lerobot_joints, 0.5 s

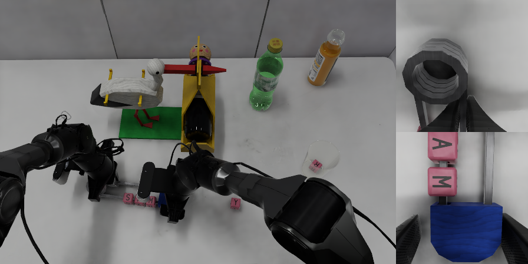R joints 49 127 -78 15 34 -47, 271 57 15, 3 31 -95, 99 -12 -1, 69. L joints -14 113 -59 -15 40 -85, 311 195 17, -3 -17 -98, 99 -13 -1, 6. Camera -1 -13 879, 46 0 -89, 0 -100 0
{"right_j1.pos": 49.1, "right_j2.pos": 126.8, "right_j3.pos": -78.1, "right_j4.pos": 15.4, "right_j5.pos": 34.2, "right_j6.pos": -47.4, "right_grip.pos": 70, "left_j1.pos": -14.2, "left_j2.pos": 112.5, "left_j3.pos": -58.8, "left_j4.pos": -15.1, "left_j5.pos": 40.1, "left_j6.pos": -84.7, "left_grip.pos": 6}

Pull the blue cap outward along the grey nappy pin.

{"right_j1.pos": 48.4, "right_j2.pos": 126.4, "right_j3.pos": -77.2, "right_j4.pos": 16.8, "right_j5.pos": 32.5, "right_j6.pos": -49.2, "right_grip.pos": 45, "left_j1.pos": -14.2, "left_j2.pos": 112.5, "left_j3.pos": -58.7, "left_j4.pos": -15.1, "left_j5.pos": 40.2, "left_j6.pos": -84.0, "left_grip.pos": 0}
